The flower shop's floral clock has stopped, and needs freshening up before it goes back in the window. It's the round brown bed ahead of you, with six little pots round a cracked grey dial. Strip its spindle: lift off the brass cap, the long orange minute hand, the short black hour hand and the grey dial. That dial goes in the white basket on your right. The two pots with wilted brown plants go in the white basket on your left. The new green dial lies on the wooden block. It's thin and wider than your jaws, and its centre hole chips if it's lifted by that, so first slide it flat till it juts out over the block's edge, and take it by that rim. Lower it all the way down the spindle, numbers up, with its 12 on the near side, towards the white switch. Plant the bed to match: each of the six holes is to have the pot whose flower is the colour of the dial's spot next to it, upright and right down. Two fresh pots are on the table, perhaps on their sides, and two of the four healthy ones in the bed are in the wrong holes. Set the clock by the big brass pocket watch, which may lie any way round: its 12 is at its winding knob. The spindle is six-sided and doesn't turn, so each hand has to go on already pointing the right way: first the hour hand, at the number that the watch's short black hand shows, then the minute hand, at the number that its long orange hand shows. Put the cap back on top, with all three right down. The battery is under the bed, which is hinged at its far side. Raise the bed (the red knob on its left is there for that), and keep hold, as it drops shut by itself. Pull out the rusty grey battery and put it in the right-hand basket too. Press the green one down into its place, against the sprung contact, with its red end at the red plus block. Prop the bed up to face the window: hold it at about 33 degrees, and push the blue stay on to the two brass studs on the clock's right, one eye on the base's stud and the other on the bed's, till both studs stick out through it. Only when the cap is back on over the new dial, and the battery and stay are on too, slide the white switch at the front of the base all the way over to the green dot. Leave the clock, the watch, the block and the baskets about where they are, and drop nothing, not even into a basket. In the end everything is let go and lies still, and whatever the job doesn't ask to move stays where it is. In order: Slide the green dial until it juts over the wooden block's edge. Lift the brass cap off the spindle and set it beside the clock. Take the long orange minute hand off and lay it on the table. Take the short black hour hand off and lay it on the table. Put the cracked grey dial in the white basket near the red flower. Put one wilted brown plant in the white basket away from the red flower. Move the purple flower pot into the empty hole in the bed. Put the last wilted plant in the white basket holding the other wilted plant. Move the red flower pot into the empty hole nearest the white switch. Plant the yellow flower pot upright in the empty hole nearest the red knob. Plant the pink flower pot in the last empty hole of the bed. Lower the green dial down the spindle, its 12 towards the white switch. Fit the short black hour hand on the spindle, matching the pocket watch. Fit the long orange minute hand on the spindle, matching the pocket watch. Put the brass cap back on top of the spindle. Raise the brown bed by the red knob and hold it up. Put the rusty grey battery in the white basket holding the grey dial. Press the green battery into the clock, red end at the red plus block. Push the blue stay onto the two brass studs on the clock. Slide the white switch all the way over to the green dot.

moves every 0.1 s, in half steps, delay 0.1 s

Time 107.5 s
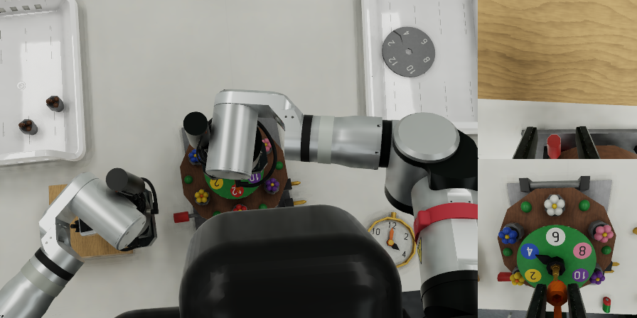C579 R496762298500600499599500516020e557683285 L453780274510599503483499599036e410708220

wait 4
R498508500504498500490
R498516498
R501522494
R504522496
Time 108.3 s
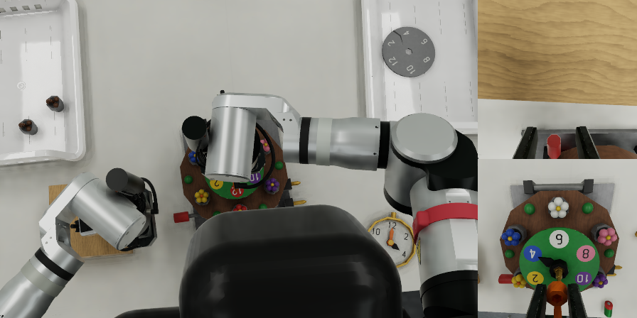C579 R495763298500600501599500517020e557684285 L453780274510599503483499599036e410708220

R504522498
R504524500
R502522500
R502518500
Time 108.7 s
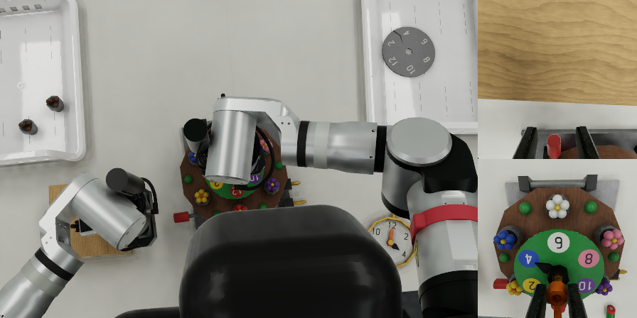C579 R495767298500600501599500517020e556686284 L453780274510599503483499599036e410708220

R502516500
R500512502
R500506502
hold
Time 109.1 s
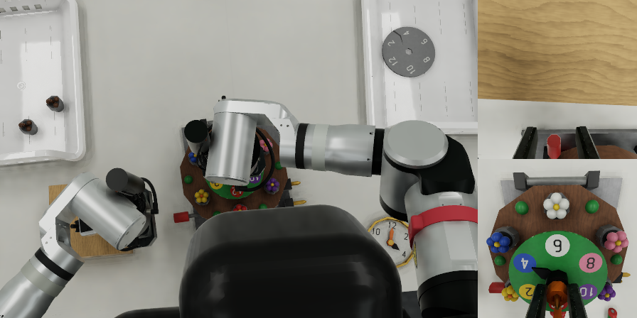C579 R495769298500600501599500517020e556687283 L453780274510599503483499599036e410708220

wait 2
R500502500502500500514
R500502500502500500511
R500500500500500500508
hold
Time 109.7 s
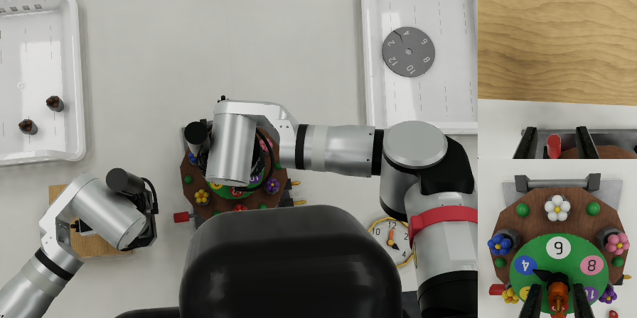C579 R495770298500600502599500517030e556687283 L453780274510599503483499599036e410708220

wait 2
R502474498
R502450498
R525432512502504502500
R552426521500510502500
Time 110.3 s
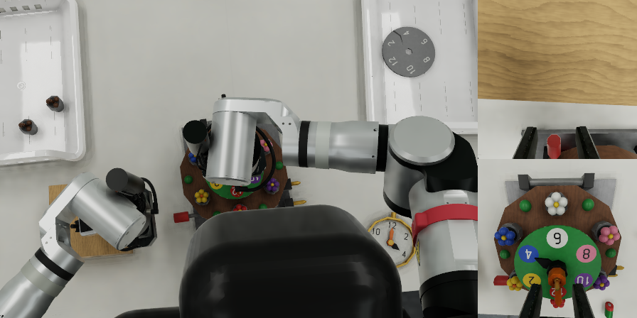C579 R496763297500600501599500516030e559684285 L453780274510599503483499599036e410708220

R590462532500518500505
R611500536502524500505
R618542530498524498505
R608564527498522498500
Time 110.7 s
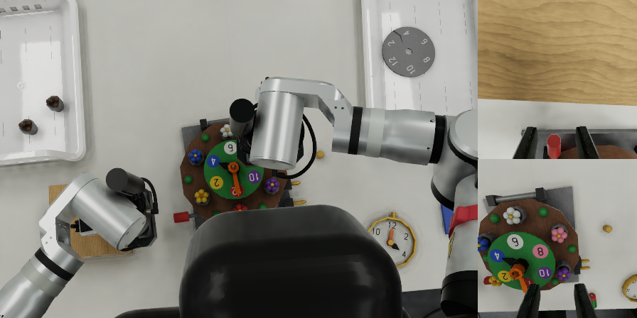C579 R514758303499600501600501504035e574680285 L453780274510599503483499599036e410708220

R596584522498520498500
R591596518498518498500e537540461
R575602512498516498500e517546463
R562604507498514500500
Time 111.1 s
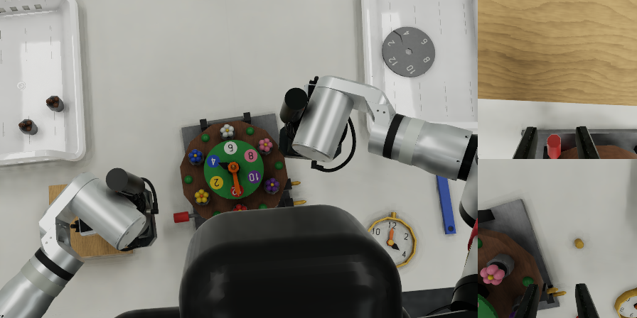C579 R533775309500600501600500491037e583685279 L453780274510599503483499599036e410708220

R542582504498510500500
R534564501498508500500
R514534499
R504512494
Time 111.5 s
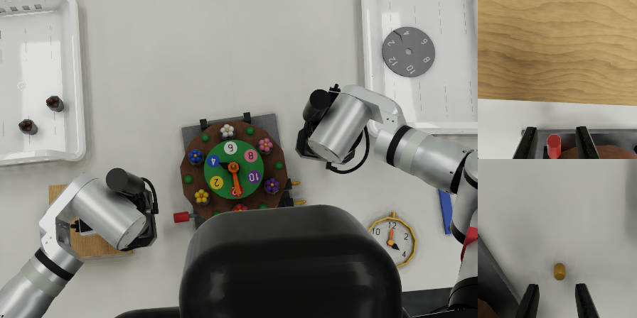C579 R541790310500600500599500484037e583692275 L453780274510599503483499599036e410708220

hold
hold
hold
R500516500
R500532500
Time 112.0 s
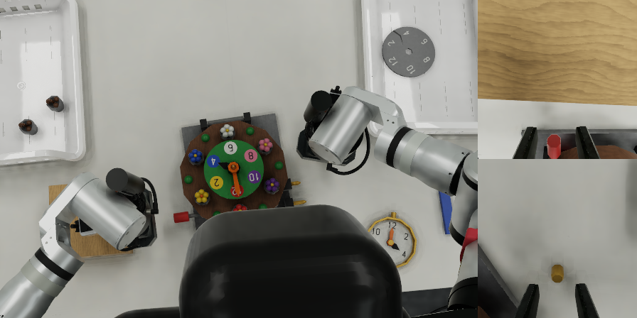C579 R541791310500600500599500484037e582692274 L453780274510599503483499599036e410708220

R500534498
R498530498
R498522498
R498514496
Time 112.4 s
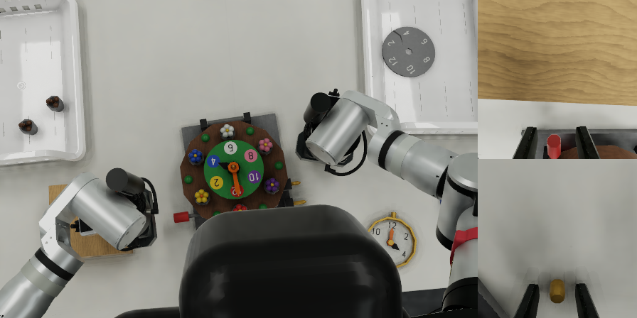C579 R541797311500600500599500484037e578695274 L453780274510599503483499599036e410708220

R500506498500500500463
R502502498500500500463
R502502500500500500478
R502500500500500498485
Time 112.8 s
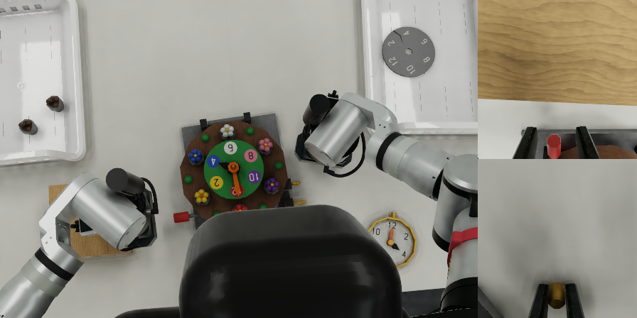C579 R541799310500600500599500484016e577696273 L453780274510599503483499599036e410708220

R502500500500500498484
R502502500500498500484
hold
hold
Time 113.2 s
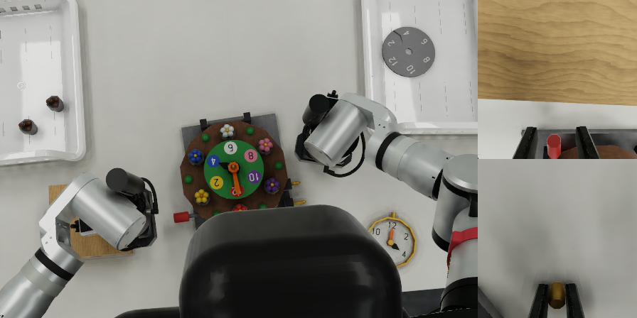C579 R541799310500600500599500484016e577696273 L453780274510599503483499599036e410708220

hold
hold
R498472498
R494442497
R470414497
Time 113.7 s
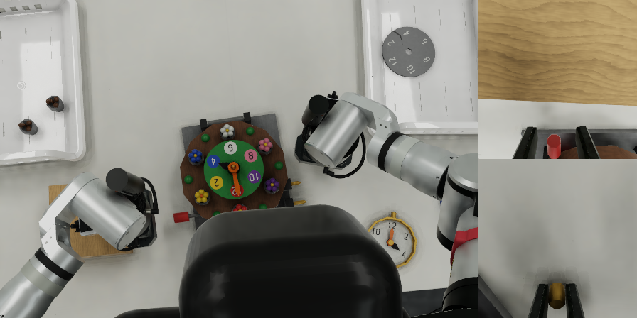C579 R540795309500600499599500484016e579695274 L453780274510599503483499599036e410708220

R444398495502498500490
R419396489502494500490
R411402486502494500490
R397412483502494502490
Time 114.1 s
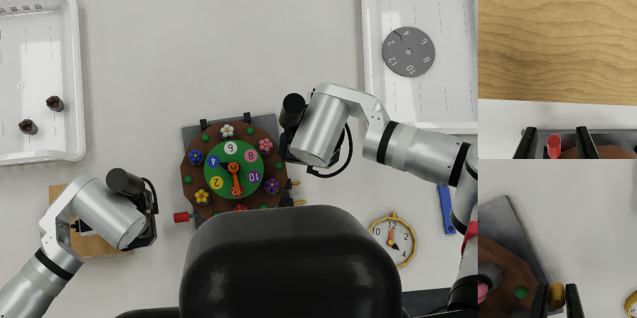C579 R529776306501600499599499485016e580688278 L453780274510599503483499599036e410708220

R389420480502494502490
R384440476502492502490
R382456474502492502490e413508511
R406480478e424514499
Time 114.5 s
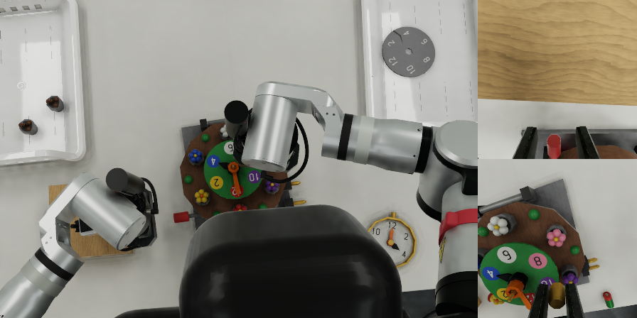C579 R510763302501600499599499488016e570685283 L453780274510599503483499599036e410708220

R425498484
R462502493
R488498497
hold
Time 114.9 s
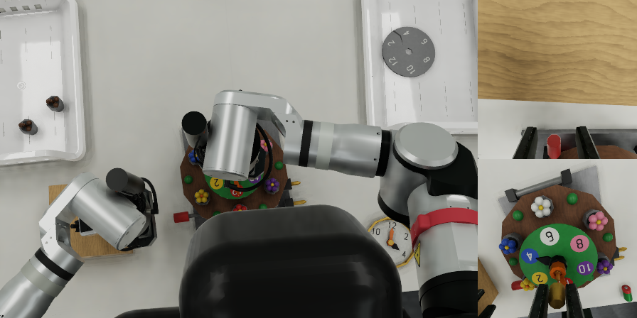C579 R495761298500600499599500490016e557688283 L453780274510599503483499599036e410708220

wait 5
R500508502
R500514500500498500490
R500518498
R500520498
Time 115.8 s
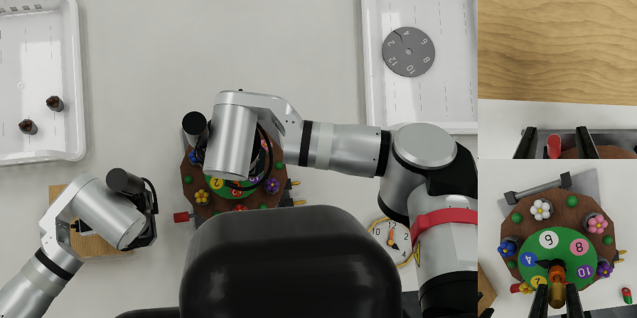C579 R496763298501600500600500491016e557688283 L453780274510599503483499599036e410708220

R498518498
R498516498
R500512500
R500508500
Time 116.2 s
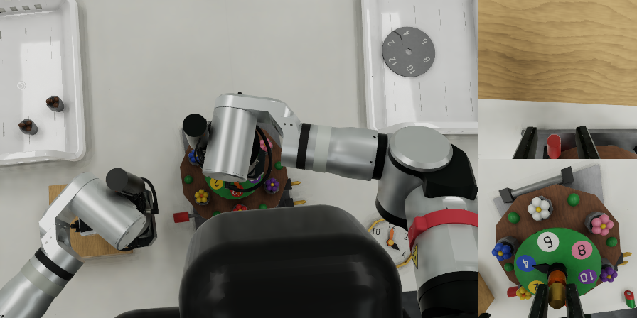C579 R495766298501600500600499491016e556689282 L453780274510599503483499599036e410708220

R500506500
R500504500
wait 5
R500500500500500500514
R500500500500500500511
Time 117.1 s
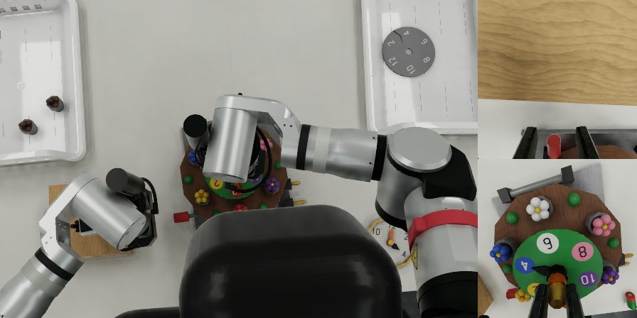C579 R495766298501600500600499491017e556690282 L453780274510599503483499599036e410708220

R500500500500500500508
hold
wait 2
R504474496500506502500 L518500502
R509448493500510502500 L536500503
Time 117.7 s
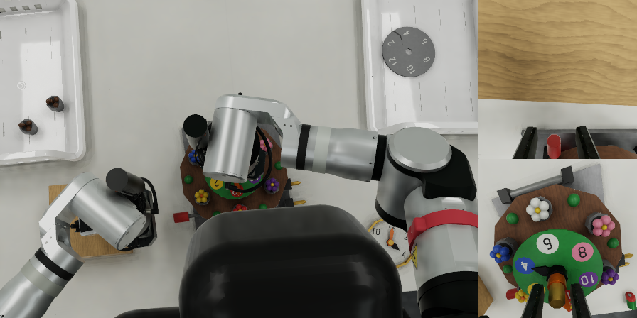C579 R496766298500600500599500490026e558690281 L453780274510599503483499599036e410709221

R538462479504536504500 L556500507
R563488465505564506500 L561500509
R582504453504570504505 L555498509
R581500451504570504505 L542498506
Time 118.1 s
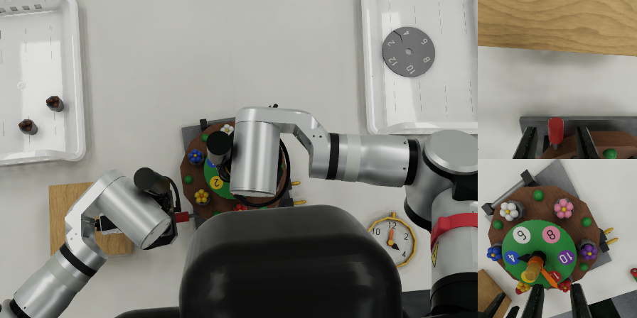C579 R504760292497600503590504457027e569691280 L464780275510599502483499598036e416712223

R581502451503570506500 L522500504
R581508451503570506500 L506500503
R579532451504566504500
R574552452504564504500
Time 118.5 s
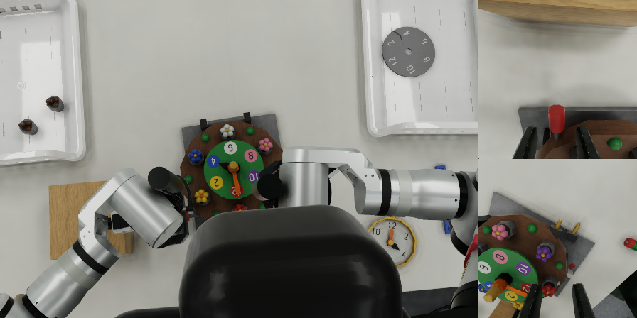C579 R520761283495599510555511417031e586695269 L468780275510599502483499599036e419713225

R562584457502552502500
R549608464500538502500
R535596471498528502500
R524574476498520500500e500528448
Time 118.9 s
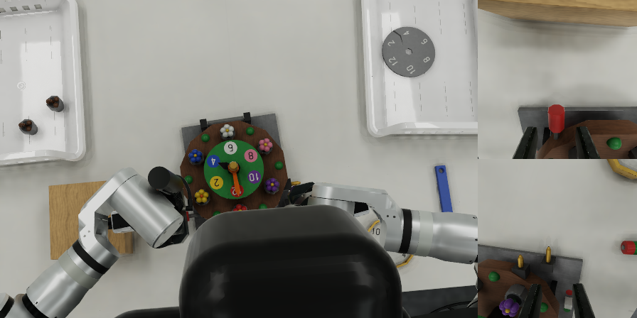C579 R531778277497599514523515404031e595701255 L468780275510599503483499599036e419713225

R511538487498510500500e497518468
R503512490
hold
hold
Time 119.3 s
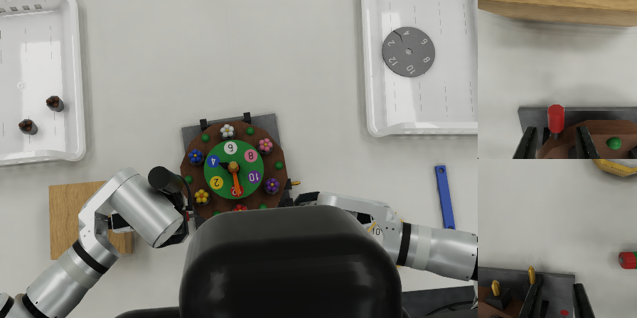C579 R533785275498599513517514402031e595704250 L468780276510599503483499599036e419713225

hold
L502518500
L504534500
L508536497
L508534499
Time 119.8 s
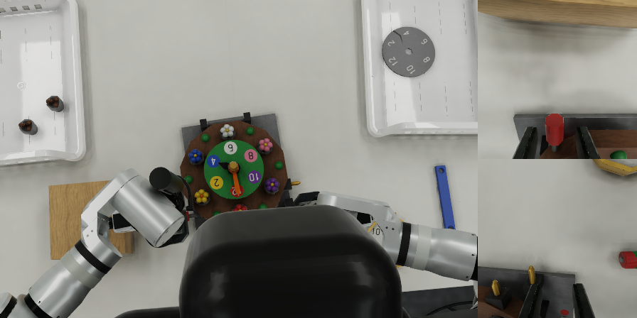C579 R533785275497599513516514402031e595704250 L467784276510599503483499599037e420714225

L506524499
L506514499
L506506499500502498463
L506500499498502498463
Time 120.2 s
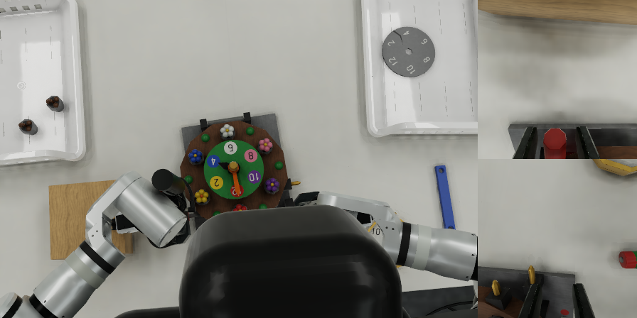C579 R533785275497599513516514402031e595704250 L468789276510600503483499598037e421714225

L506500501500500500478
L504500502500500500480
L504500500500500498480
L506500501500500498480
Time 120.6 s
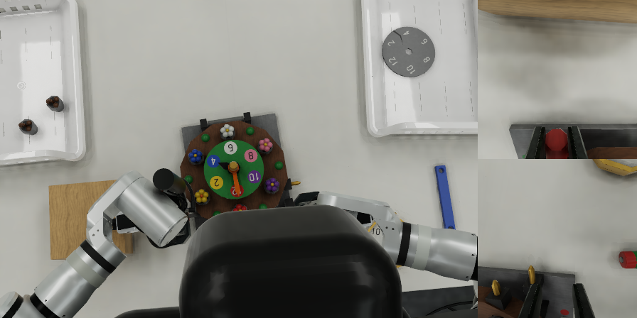C579 R533785275497599513516514402031e595704250 L468789275509600502484500599020e421714225

L506498503
L504500500
L504500500
L506500501
L504500502
L504500500
L504500500
L504500500
L504476502
L504452504
L503434510
L503426516
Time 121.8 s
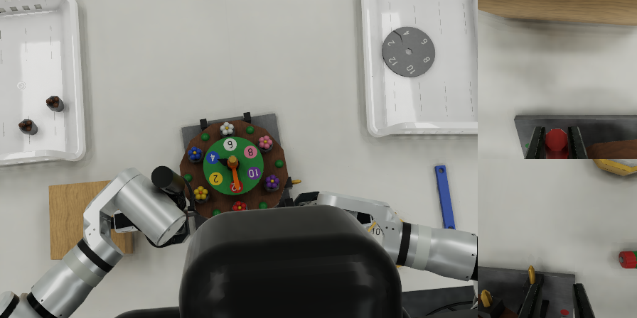C579 R533785275497599513516514402031e595704250 L468783276510600501484500599020e420714226

L502424524
L499424530
L499428536
L498430542
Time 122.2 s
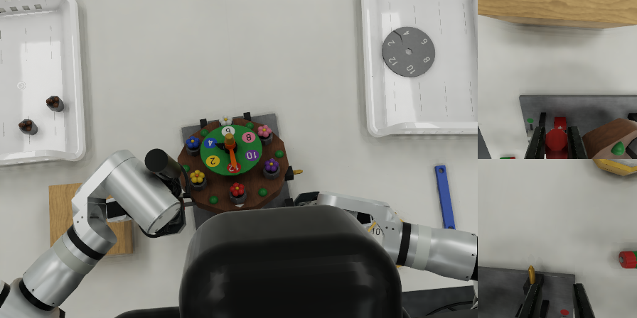C579 R533785275497599513516514402031e595704250 L467768280510600501484501599020e418711232

L498434550e479466562
L495436554e474456570
L493440562
L492446566
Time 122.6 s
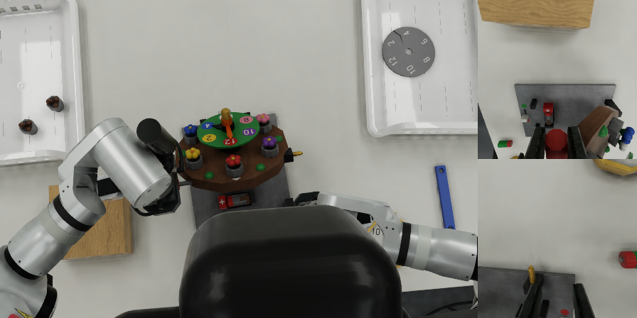C579 R533785275497599513516514402031e595704250 L466756288510600500483502599020e415705243

L495458558
L496468548e482456547
L500484526e479464530
L501492516
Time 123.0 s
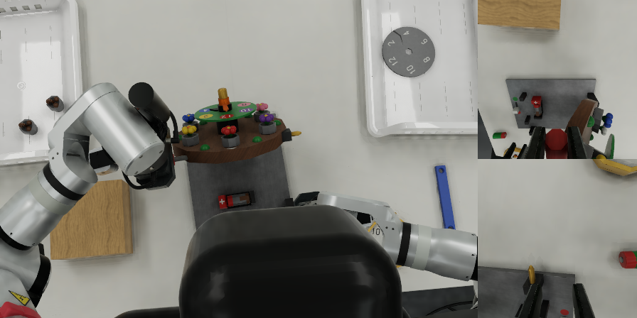C579 R533785275497599513516514402031e595704250 L464748298510599501484501599020e414699251

hold
hold
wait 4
R473500508
R446500517
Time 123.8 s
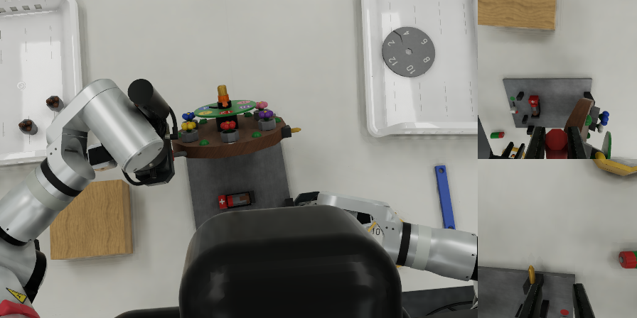C579 R532785275498599513516513402031e593705250 L464748299510600501484500599020e414698253

R407496530
R387496534
R377494536
R381496534e386518518
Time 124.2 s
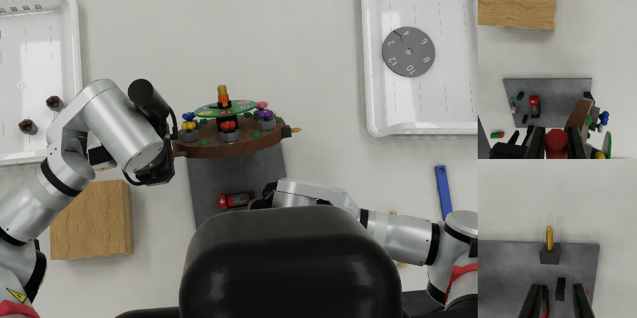C579 R515786280498599513516513402031e578710255 L464748299510600501484500599020e414698253

R405496528e407510512
R428494520
R465496513
R486496505
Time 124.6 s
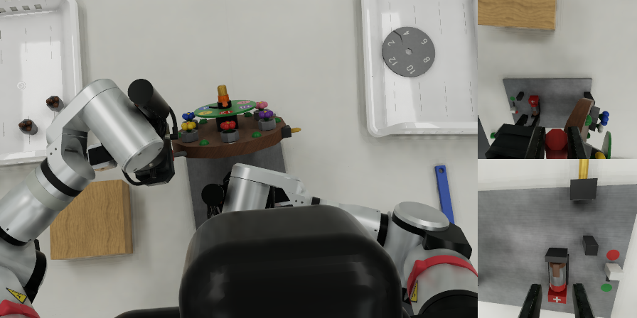C579 R499786285498599513516513402031e562711258 L464748299510600501484500599020e414698253

hold
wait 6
R500516502
R500534502
R502540498
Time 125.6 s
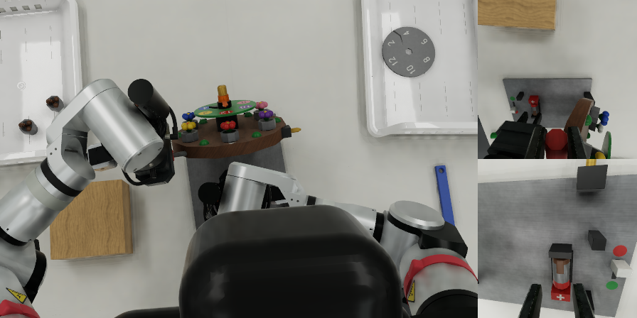C579 R497787286497599513516514402031e560711258 L464748299510600501484500599020e414698253

R500538496
R500526496
R502516496
R502508496500500500469
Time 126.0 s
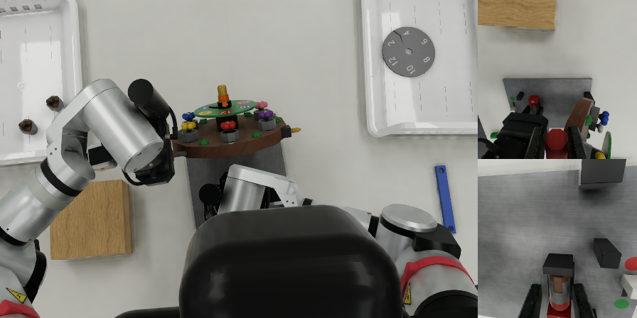C579 R497793286497599513516514402031e558712257 L464748299510600501484500599020e414698253

R502504496500500498469e501496508
R500502498500500500478e501494510
R500502500500498500478
R500502500500500500478
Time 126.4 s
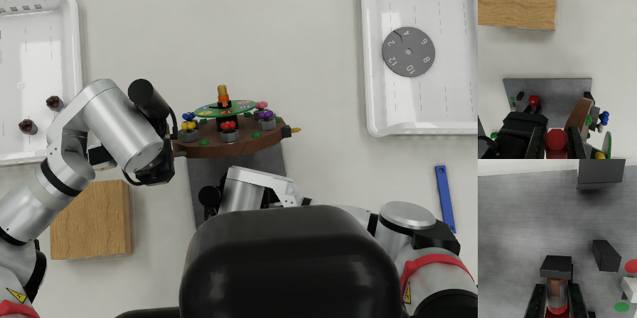C579 R497794286498599513516514402022e558711258 L464748299510600501484500599020e414698253

hold
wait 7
R500480498
R500458498
R514438503500496500490
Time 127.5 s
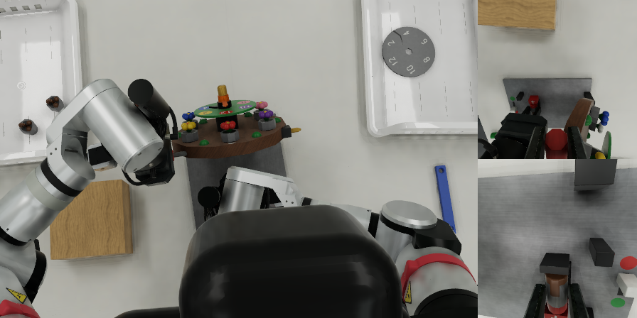C579 R497791285498599513516513402022e559711259 L464748299510600501484500599020e414698253

R530428505502492498490
R556418505503486494490
R572410502501480492490
R586408509503476490490
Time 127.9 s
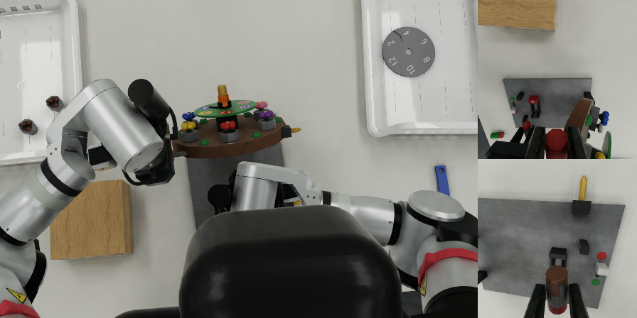C579 R505775285500599513525513404022e568707263 L464748299510600501484500599020e414698253

R589410512503474490490
R597418520503472488490
R602424531505470486490
R609436541505466484490e588408530
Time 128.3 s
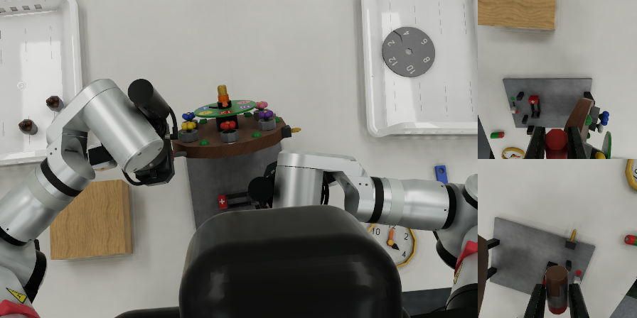C579 R523758287504599514546510412022e584698268 L464748299510600501484500599020e414698253

R612446550503462484490e588396524
R619460564506460480490
R617472568506462480490
R612492572504462482490
